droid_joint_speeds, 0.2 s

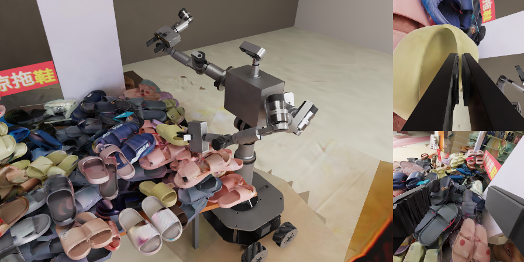R joints 158 0 -45 -113 97 135 30, 286 -523 592, 93 2 -37, 10 -97 22, 72. L joints -45 49 -137 110 -110 17 91, 439 26 333, 27 -91 -32, -15 -37 92, 4. Camera 1066 1092 1197, -46 -68 -56, -83 56 0

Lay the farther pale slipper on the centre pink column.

[0.00, 0.00, 0.00, 0.00, 0.00, 0.00, 0.00, 0.00, 0.00, 0.01, 0.01, 0.00, -0.01, -0.03, 0.04, 1.00]
